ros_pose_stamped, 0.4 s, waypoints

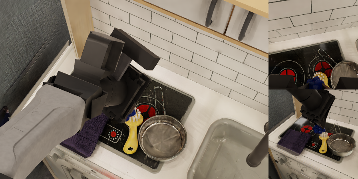R 378 5 68, 59 -17 -79, -24 -97 3, 26. Camera 84 -177 828, 40 21 -89, 48 -88 0
pose: {position: {x: 0.3785, y: 0.0053, z: 0.0683}, orientation: {x: 0.939, y: -0.109, z: 0.321, w: 0.056}}
gripper: {position: 0.0257}

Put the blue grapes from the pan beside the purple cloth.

pose: {position: {x: 0.4107, y: 0.0458, z: 0.0741}, orientation: {x: 0.936, y: -0.056, z: 0.347, w: 0.023}}
gripper: {position: 0.0000}
